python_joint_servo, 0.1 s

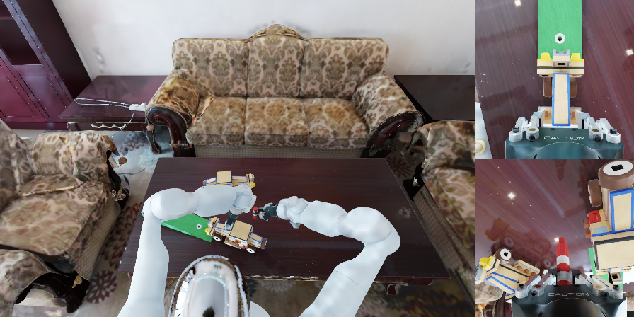R joints 50 52 -114 87 -85 1 16, 603 -102 178, 40 59 -70, -83 55 0, 19. L joints -48 -90 104 -71 140 -38 -61, 542 39 146, 8 24 -97, 95 -32 0, 49. Camera -81 -59 1262, 70 4 -71, 3 -100 -3
right.servo_j([0.864, 0.901, -1.996, 1.527, -1.482, 0.017, 0.274])
right.gripper.move(0.019)
left.servo_j([-0.832, -1.565, 1.820, -1.234, 2.443, -0.655, -1.059])
left.gripper.move(0.049)

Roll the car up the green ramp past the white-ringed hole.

right.servo_j([0.864, 0.901, -1.996, 1.526, -1.481, 0.018, 0.275])
right.gripper.move(0.000)
left.servo_j([-0.820, -1.559, 1.822, -1.226, 2.451, -0.647, -1.055])
left.gripper.move(0.050)
